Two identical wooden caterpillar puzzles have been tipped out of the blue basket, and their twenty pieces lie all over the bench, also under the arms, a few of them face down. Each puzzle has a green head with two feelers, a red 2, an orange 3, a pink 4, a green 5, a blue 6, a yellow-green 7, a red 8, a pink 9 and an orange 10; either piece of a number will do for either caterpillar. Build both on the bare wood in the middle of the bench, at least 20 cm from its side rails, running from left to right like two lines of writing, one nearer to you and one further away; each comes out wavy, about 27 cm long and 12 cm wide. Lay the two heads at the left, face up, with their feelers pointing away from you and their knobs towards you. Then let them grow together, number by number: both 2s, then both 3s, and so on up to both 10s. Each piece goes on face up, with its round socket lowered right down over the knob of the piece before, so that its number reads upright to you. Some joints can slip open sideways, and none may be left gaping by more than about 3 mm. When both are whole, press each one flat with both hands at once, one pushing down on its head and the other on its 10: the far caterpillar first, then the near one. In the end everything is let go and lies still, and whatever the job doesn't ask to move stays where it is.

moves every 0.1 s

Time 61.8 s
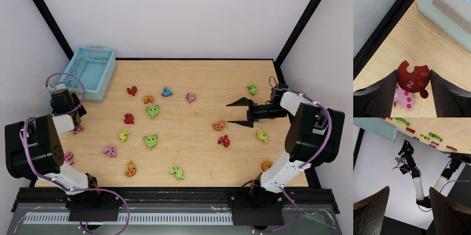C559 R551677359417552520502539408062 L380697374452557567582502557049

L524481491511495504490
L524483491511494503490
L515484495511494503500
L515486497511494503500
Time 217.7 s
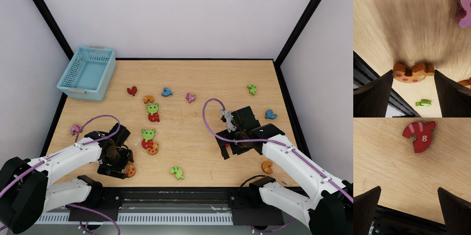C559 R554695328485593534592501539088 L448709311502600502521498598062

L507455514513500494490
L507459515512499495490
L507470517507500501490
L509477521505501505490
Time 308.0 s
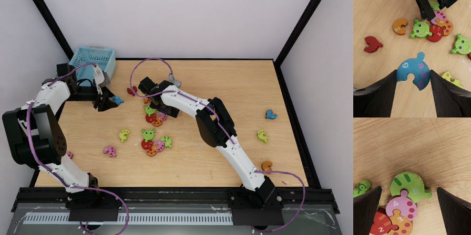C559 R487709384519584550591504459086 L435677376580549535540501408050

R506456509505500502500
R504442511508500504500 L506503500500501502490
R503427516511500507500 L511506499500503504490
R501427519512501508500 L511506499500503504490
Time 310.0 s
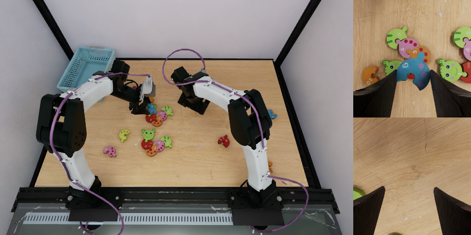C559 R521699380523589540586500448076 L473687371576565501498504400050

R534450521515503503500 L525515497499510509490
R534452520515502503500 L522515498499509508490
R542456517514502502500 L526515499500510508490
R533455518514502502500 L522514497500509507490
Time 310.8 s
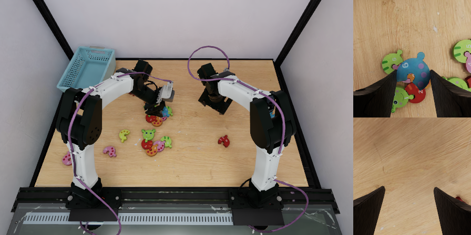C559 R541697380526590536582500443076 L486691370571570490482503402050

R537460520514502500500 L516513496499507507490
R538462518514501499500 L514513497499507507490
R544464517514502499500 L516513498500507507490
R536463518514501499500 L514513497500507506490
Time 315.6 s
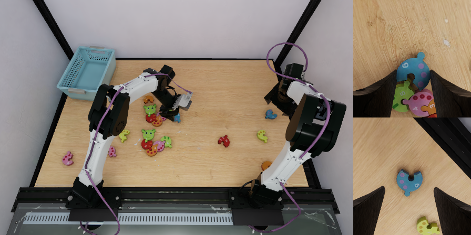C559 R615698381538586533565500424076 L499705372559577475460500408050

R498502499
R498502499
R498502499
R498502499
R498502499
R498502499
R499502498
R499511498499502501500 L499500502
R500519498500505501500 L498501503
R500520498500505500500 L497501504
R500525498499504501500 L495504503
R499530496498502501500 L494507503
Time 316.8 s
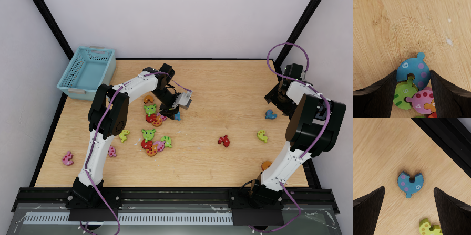C559 R616699382539585534563502422076 L499704373559577476461502408050

R499530496497501501500 L495508502
R498531495497501501500 L496508501
R498529496 L496508501
R499525496 L496506500
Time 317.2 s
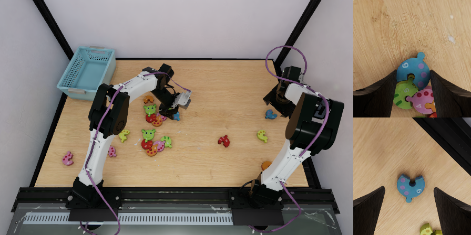C559 R616703382539586534563502422076 L498705374559577476461501408050

R499526495 L495506501
R499526495 L494506501
R498526494497500501500 L494507501
R498526493497500501500 L494507501
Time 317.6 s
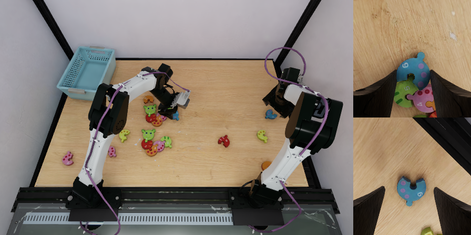C559 R616705383539585534563503422076 L497706375559577476461502408050

R498523493497500501500 L495506500
R498521493497500501500 L496505500
R497519494497500501500 L496503500
R497519493496500501500 L497502501
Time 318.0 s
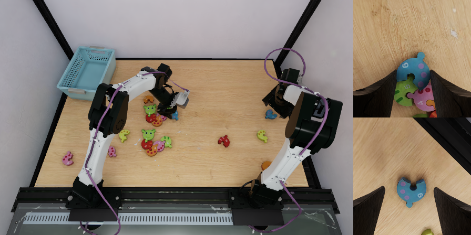C559 R616705383539585535563503422076 L497706375559577476461502408050

R497520493496500502500 L497503500
R498520492496500502500 L497504499
R498518493496500501500 L497505497
R497511495 L497505497
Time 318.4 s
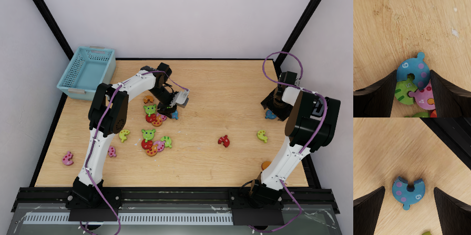C559 R615710381538587531563501422076 L497705376559577477461502408050

R499503500 L497505497
R501498502 L498505498
R501498501 L498504498
L499503498
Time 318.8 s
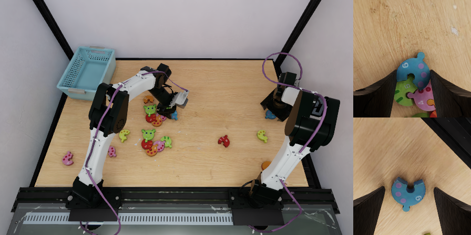C559 R615710381538587532563501422076 L496707376559577476460501408050

hold
hold
R500499500500500500461 L502500498499500499490
R500499500500500500461 L503500497498500497490
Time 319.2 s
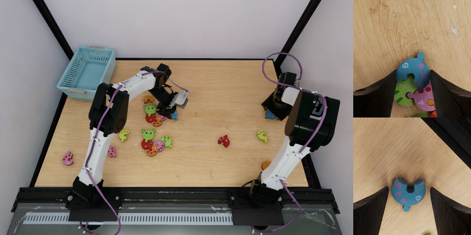C559 R615710381538587532563501422057 L496707376559577475460501408050

R500499500500500500473 L503501497498500497490
R500499499500500500489 L503502497498500497490
R500490499501500500489 L502502497
R501482500502500499489 L502502497
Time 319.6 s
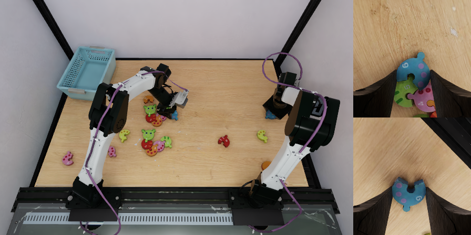C559 R615710381538587532563501422049 L496706375560576475460501408050

R501467503505500498490 L502502498
R502452506508500497490 L502503498
R503446508510500497490 L501503498
R502449509511500497490 L500503498
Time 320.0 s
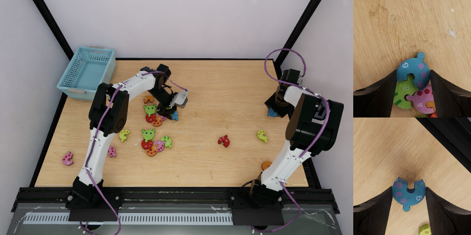C559 R615702381539585535563503422049 L496707375560575474460500408050

R500458509510498497490 L500502498
R488468505509493497490
R478473502509489498490
R465477494508484498490
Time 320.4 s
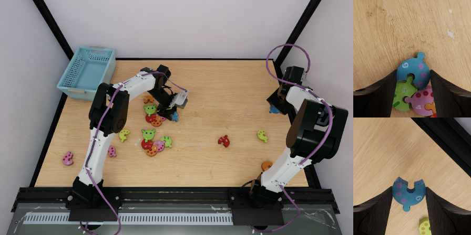C559 R613696380540582541565506424049 L496707374561575473460499408050

R455479492508480498490
R455481493508479499490
R455481493508479499490
R455482493508479500490
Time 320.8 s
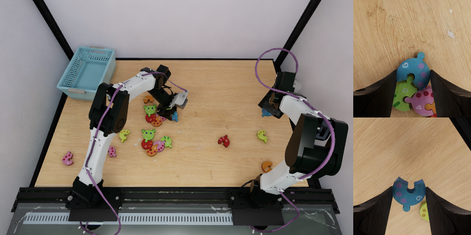C559 R603693375535580549576507435049 L496707374561575473460499408050

R454485491507479500490
R452486489507479500490
R452487488507479500490
R453488488507479500490
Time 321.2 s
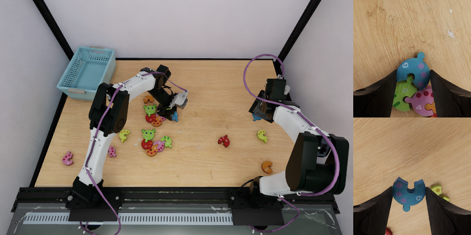C559 R588691369525578558587508452049 L496707374561575473460499408050

R453489488507479501490
R452490488506479501490
R453491488506480501490
R452493487506480501490
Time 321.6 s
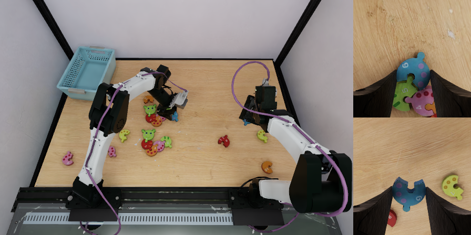C559 R575689363514575564595509469049 L497707374561575473460499408050

R452494485505480501490
R455495486505481501490
R454495487506481500490
R454496486506481500490
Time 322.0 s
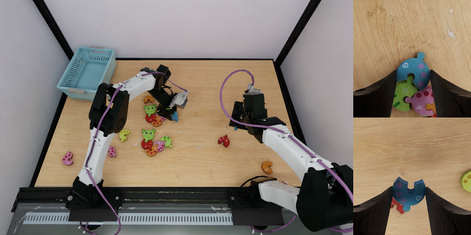C559 R564689358504574568598509484049 L497707374561575473460499408050

R456497487506482500490
R458495488506483500490
R458495489507483500490
R457496488507483500490
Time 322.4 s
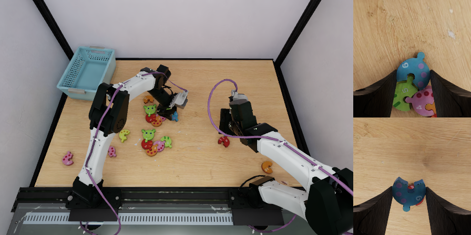C559 R549690352490572569599509506049 L497707374561575473460499408050

R456497487507483500490
R456497487507483500490
R456497488507483501490
R455498487506483501490
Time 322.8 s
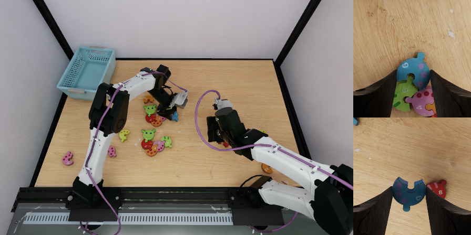C559 R536691346478569568597507525049 L497707374561575473460500408050

R455500487506483501490
R454502487505483501490
R455506486505482500490
R455507486504482499490
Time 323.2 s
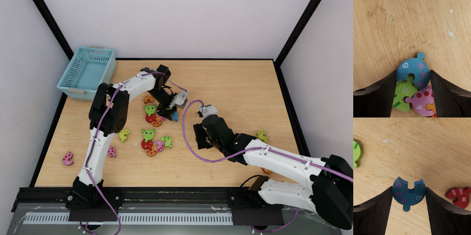C559 R523693340466568565591506542049 L497707374561575473460500408050

R459507487504484499490
R457504487505484501490
R454499488506483503490
R463494493506487504490
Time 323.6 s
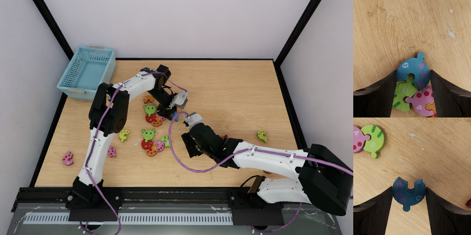C559 R512697335458569559583502556049 L497707374561575473460500408050

R464493494505488504490
R463492494505488504490
R459493492505487504490
R457493492505486505490
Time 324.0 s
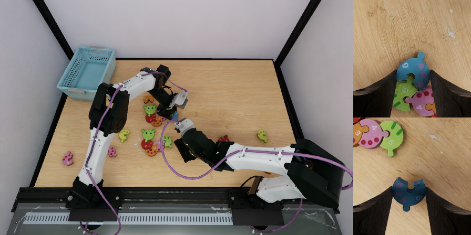C559 R507700331454569556578501563049 L497707374561575473460500408050

R460493497505488506490
R463495501504490506490
R469493502503492506490
R471493503503493506490
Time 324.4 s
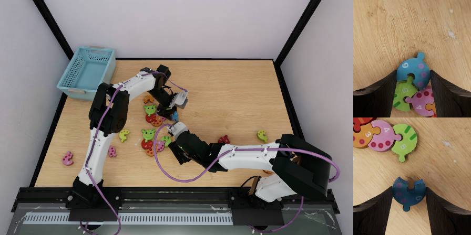C559 R501703331451569554573499568049 L497707374561575473460500408050

R474493504503494507490
R475492504502495507490
R477494504502495506490
R478493505502496506490
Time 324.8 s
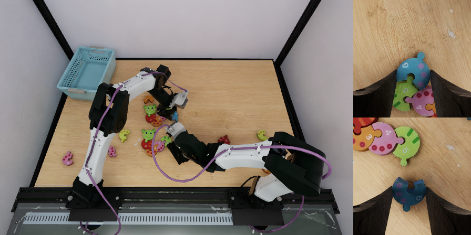C559 R499705331450568554572498569049 L497707374561575473460500408050

R479492505502496506490
R479493505502496506490
R479493506502496505490
R480493505501496505490
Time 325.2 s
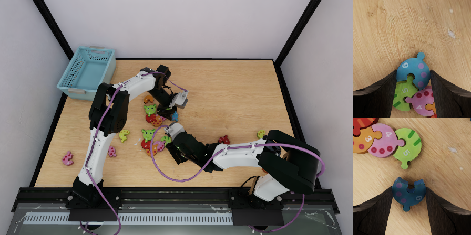C559 R498706332450568554572498569049 L497707374561575473460500408050

R481493505501496505490
R483491503501496505490
R484491502501496505490
R485491502501496505490
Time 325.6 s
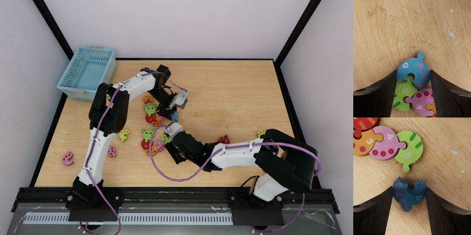C559 R497707332450568554572498570049 L497707374561575473460500408050

R485491502501496505490
R485491502501496505490
R486492502501497504490
R490493502501498503490
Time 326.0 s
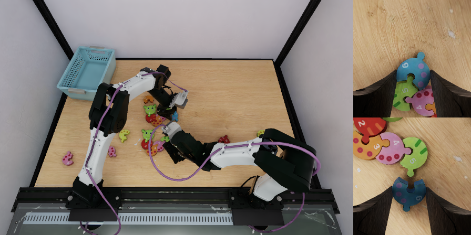C559 R494705333446566553570500571049 L497707374561575473460500408050

R494495501
hold
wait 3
R501502501500501500490 L500498500502500503490
R501504502500502501490 L501496500503499505490
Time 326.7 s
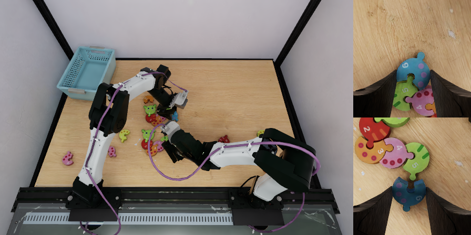C559 R493704333445565552569501572049 L496707374560576474460500408050

R500506503 L498498501503499505490
R500508502 L497500502502499503490
R501508501 L498500501
R502507501499501500490 L498500500
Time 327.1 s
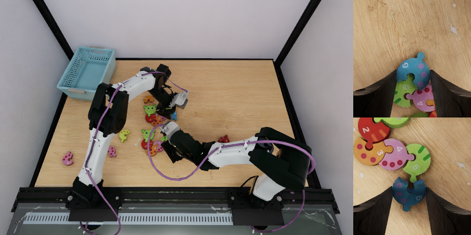C559 R492706333445565552569501572049 L495707375558578476461501408050

R502505501 L498500501
R502505501 L499499500
R502504502
R501504503
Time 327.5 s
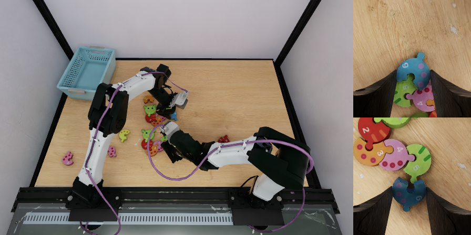C559 R492706334444564552569501572049 L495707375558578476461501408050

R500504504
R500504505
R501504504
R502504503
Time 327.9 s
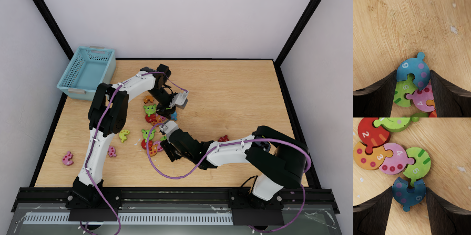C559 R491706335444564553570502572049 L495707375558578476461501408050

R502504502
R502503502
R502503502
R503503502
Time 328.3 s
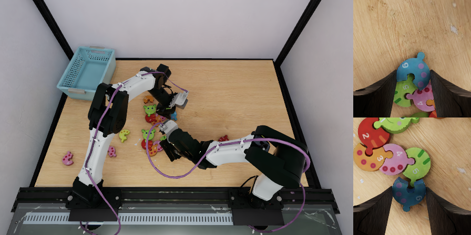C559 R490706335444564553570502572049 L495707375558578476461501408050

R503503501
R503503501
R503503501
R503503501
R503503501
R504504500
R503503499
R503503499
R503503499
R502503499
R502503499
R502503499
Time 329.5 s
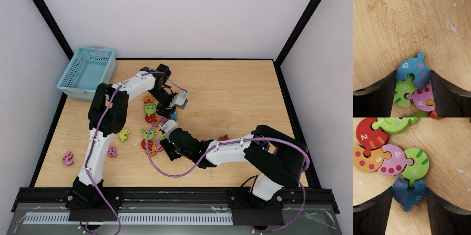C559 R491706336444564553570502571049 L495707375558578476461501408050

R502502501498503501490 L499501501500500500509
R501502504497506504490 L498502502501500499500
R501502504497506504509 L498504502
R501503503497505503500 L498505501
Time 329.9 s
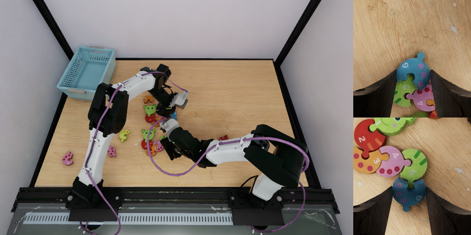C559 R491706336445564553572504570049 L495707375558578476461501408050

R500504501499502501500 L497506501
R498505500500500500500 L497507500
R498505499501499499500 L497508501
R498506499502497499500 L497509501
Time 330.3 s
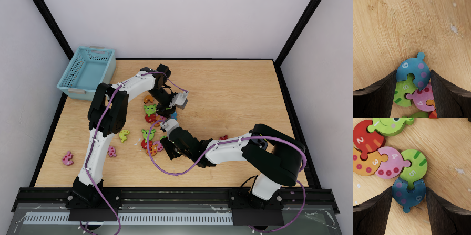C559 R490707337445564553572505569050 L495707375558578476461501408050

R498505498502497498500 L497510501
R498505498502497498500 L497510501
R499504498502498499500 L497510501
R499503498 L497509501499500500500
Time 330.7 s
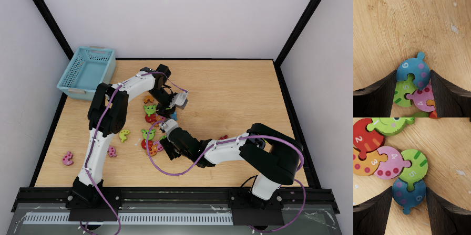C559 R490708337445564553571503570050 L495707375558578477461501408050

R499502499 L497509500
R499502499 L498508500
L498508500
L498507500
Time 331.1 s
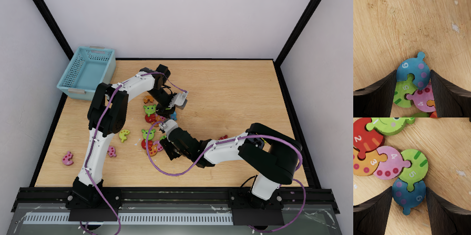C559 R490709337445564553571502571050 L495708376558578477461502408050

L499506499
L499506499
L500505498
L500505498
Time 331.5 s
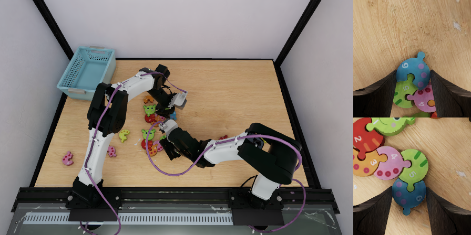C559 R490709337445564553571502571050 L494708376558578477461502408050

L501504498
L501503498
L501501498
L502498498
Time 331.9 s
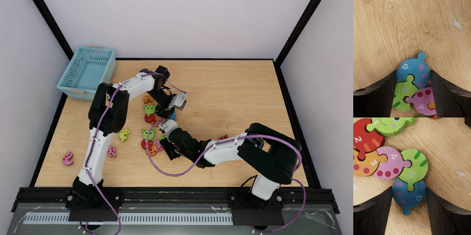C559 R490709337444563554571502571050 L494710376558578476461501408050

L502497499
L502497499
L502497499
L502497500
L502497500
L502497500
R500498499499500500526 L502495501501500499526
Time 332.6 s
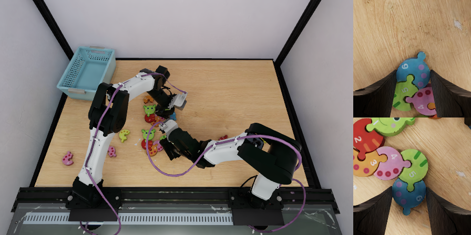C559 R490709337445563554571502571050 L494710376558578476461501408050

R500497499500500500526 L502493502502500499526
R500495499500500500520 L502492502501500499520
R500492499 L502491501
R502481498501500503500 L505477501504500498500
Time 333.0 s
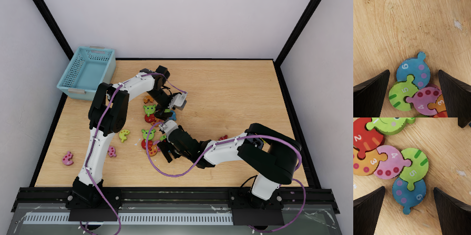C559 R490709337445564554571502571075 L494710376558578476461501408076

R503469496502500505500 L508463500506500497500
R501455497504500508500 L510448501509500496500
R496445499505500511500 L513433501511500495500
R501457501502504510500 L504440498511499498500
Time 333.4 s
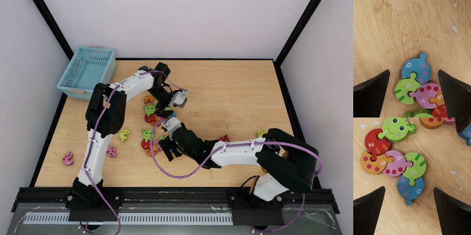C559 R491700336441559555570503571075 L495704376559578479461505408076

R510474502498507506500 L494454495509498502500
R522489502493512503500 L477469490507497508500
R533497503490516501500 L463480483504495513500
R531498503491514501500 L464485484503495513500
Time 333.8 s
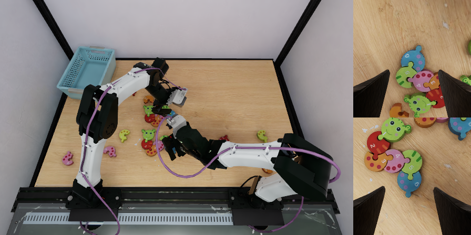C559 R495695335443559557575508565075 L491695373555582484461509409076

R531494506491515503506 L461483485505495514505
R529492506491515504506 L458481485506495514505
R531491505490516504505 L451483483507494516500
R532489505489517504500 L448485482507494517500
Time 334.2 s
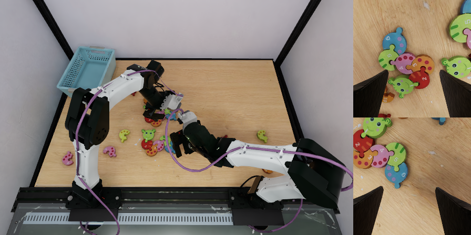C559 R504694337450563560583515554081 L481693368544589488462507408080

R533490505489518504500 L446488483507494517500
R531492504489517504500 L449492483506494517500
R534491504488518505500 L450498485507494517505
R538490504486520505500 L450501486508494517505
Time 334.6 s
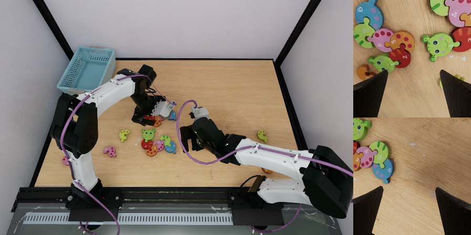C559 R514692338459568562591521537081 L468693361530595492464504407083

R542489505485521506500 L451504486508494516500
R543489504484522506500 L453504487508494515500
R541490503484521506500 L460503491508495513500
R540489503485521506500 L464503493507495512500
